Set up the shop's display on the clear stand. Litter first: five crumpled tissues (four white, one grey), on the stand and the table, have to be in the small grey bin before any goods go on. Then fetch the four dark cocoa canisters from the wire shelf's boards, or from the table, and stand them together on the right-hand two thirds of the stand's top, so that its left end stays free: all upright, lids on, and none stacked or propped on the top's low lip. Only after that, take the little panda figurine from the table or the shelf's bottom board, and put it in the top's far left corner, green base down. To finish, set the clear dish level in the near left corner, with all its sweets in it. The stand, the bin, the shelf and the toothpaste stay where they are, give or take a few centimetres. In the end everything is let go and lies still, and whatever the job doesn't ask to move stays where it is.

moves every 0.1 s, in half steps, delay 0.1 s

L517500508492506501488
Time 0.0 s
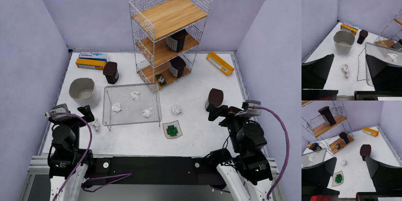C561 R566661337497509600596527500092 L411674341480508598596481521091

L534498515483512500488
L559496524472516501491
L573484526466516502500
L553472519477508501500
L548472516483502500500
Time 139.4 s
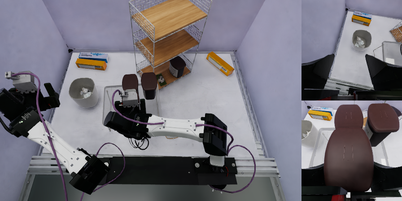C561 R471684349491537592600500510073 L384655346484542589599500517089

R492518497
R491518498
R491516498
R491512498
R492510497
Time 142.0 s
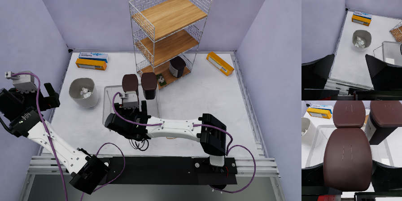C561 R470688349491538592600500510085 L384655346484542589599500517089

R497496500
R497494500
R497496500
R500490487
R502486474
R504480458
R508474449
R515466436
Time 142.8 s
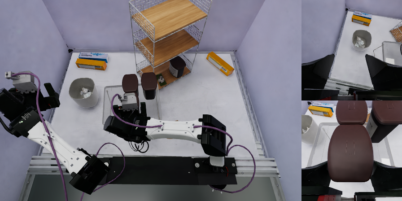C561 R469687344489539591599500512085 L384655346484542589599500517089

R524460431504506501500
R527466453506508502500
R535468456507510500500
R538472459507510498500
R562470466507504498506
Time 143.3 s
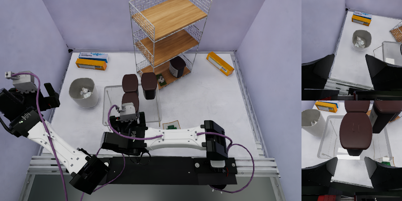C561 R469683331486541590599502515085 L384655346484542589599500517089

R580476472507496498506
R605490493505490496505
R612480513504488501500
R592474523504488508500
R577484537502488507500
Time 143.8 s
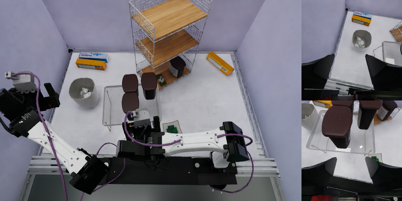C561 R485681326482541589598498520091 L384655346484542589599500517089

R569500548502488504500
R568510556500486500500
R561506565502486501500
R550500570504484505500
R542502574505484506500
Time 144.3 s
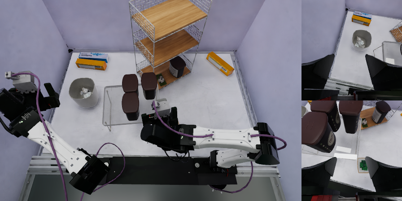C561 R501681335478541588597500524091 L384655346484542589599500517089

R525502553504486505500
R520502554506484505500
R519502559508482506500
R534508572508484506500
R524500558507486508500
